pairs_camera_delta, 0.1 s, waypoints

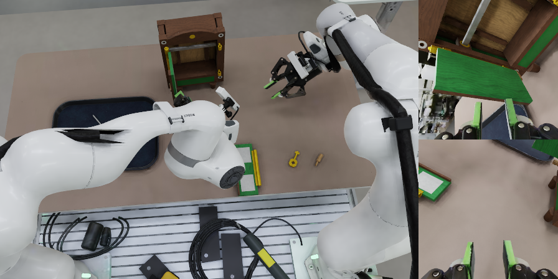R 193 -150 1237, -77 48 42, -46 -87 17, 35. L -73 -116 1131, -37 -60 71, 58 45 68, 25. Camera 1156, -1 -43 -90

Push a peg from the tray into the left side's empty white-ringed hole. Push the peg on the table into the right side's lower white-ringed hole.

R: position x=+19 y=+15 z=-13 rotation rx=+0.6 ry=+0.6 rz=-0.4 grip=-1 | L: position x=-16 y=+12 z=-9 rotation rx=-0.3 ry=+0.5 rz=-0.2 grip=+1
